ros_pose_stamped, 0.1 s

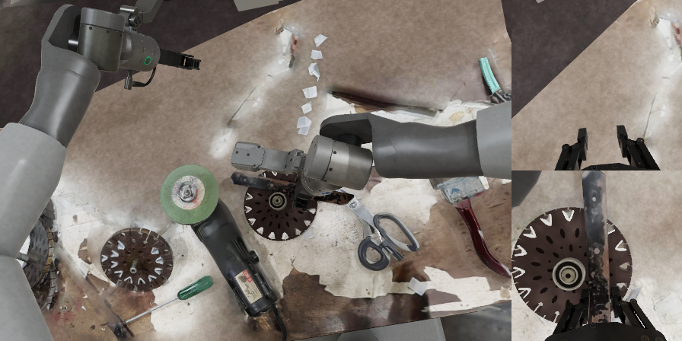R 354 28 32, 13 31 -94, 92 -39 0, 25. L 623 187 122, 33 -18 -93, -47 -88 0, 36. Camera 158 -47 850, 29 17 -94, -16 -96 -22
right_pose: {position: {x: 0.3537, y: 0.0275, z: 0.0316}, orientation: {x: -0.821, y: -0.544, z: -0.145, w: 0.095}}
right_gripper: {position: 0.0254}
left_pose: {position: {x: 0.6230, y: 0.1865, z: 0.1219}, orientation: {x: 0.952, y: -0.237, z: 0.187, w: 0.045}}
left_gripper: {position: 0.0356}

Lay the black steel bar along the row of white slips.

right_pose: {position: {x: 0.3534, y: 0.0273, z: 0.0316}, orientation: {x: -0.821, y: -0.544, z: -0.144, w: 0.096}}
right_gripper: {position: 0.0000}
left_pose: {position: {x: 0.6231, y: 0.1866, z: 0.1219}, orientation: {x: 0.952, y: -0.237, z: 0.187, w: 0.045}}
left_gripper: {position: 0.0367}
